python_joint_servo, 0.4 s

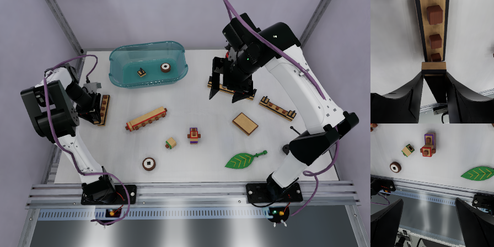R joints 33 96 117 -90 -6 38, 240 -98 297, 22 29 -93, -1 -95 -30, 73. L joints 21 115 84 -64 12 24, 306 400 45, -1 -23 -97, -4 -97 23, 31. Camera -165 17 872, 48 0 -88, -1 -100 -1
right.servo_j([0.579, 1.679, 2.040, -1.573, -0.113, 0.656])
right.gripper.move(0.073)
left.servo_j([0.360, 2.013, 1.461, -1.109, 0.208, 0.415])
left.gripper.move(0.031)

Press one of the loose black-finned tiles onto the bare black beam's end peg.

right.gripper.move(0.074)
left.servo_j([0.340, 2.013, 1.469, -1.099, 0.205, 0.409])
left.gripper.move(0.018)
